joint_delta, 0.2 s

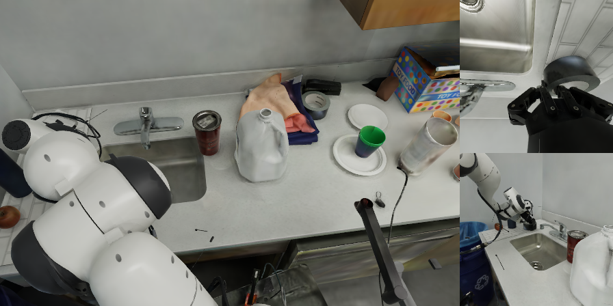R joints 28 41 -7 -90 -35 158 59, 766 288 43, 57 -6 -82, 10 99 0, 26. Camera 15 -5 824, 56 -19 -80, -33 -94 0

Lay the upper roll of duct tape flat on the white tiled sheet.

R511500487497485516511474
